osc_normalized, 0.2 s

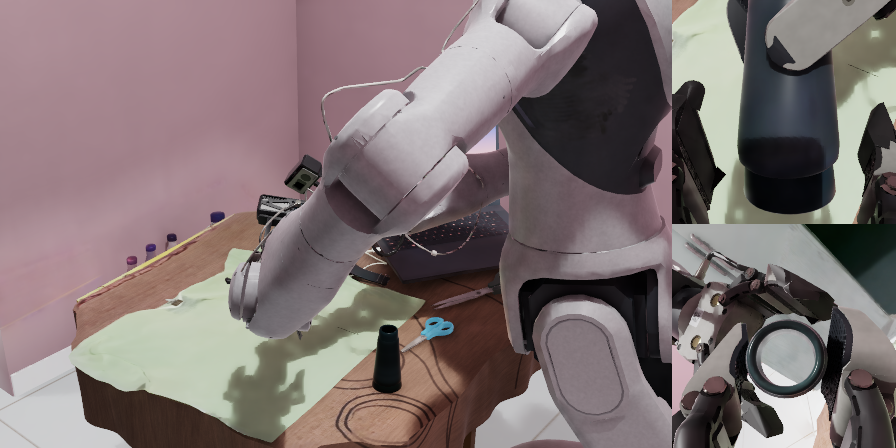R 352 203 224, 37 93 -2, 65 -27 -71, 41. L 338 225 194, 41 -83 -37, -91 -39 -12, 78. Camera -241 1241 817, 40 -82 -42, -90 -44 0

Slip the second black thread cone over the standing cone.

[-0.003, -0.013, -0.002, -0.002, -0.002, 0.002, 0.69, -0.045, 0.108, 0.043, 0.000, 0.000, 0.000, -0.30]
